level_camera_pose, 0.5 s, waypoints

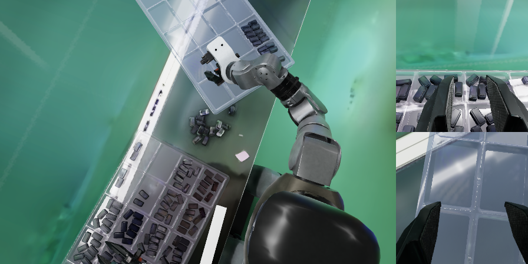R 48 811 367, -39 79 47, 76 -1 65, 60. L -218 760 -115, -81 30 49, 51 -4 86, 29. Camera 881, 0 98 22, 100 0 0
R512703342461579547576499565060 L445690221419530549551496586029

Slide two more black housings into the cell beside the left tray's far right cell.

R549706357470582549589506546059 L445690221419530549551496586028
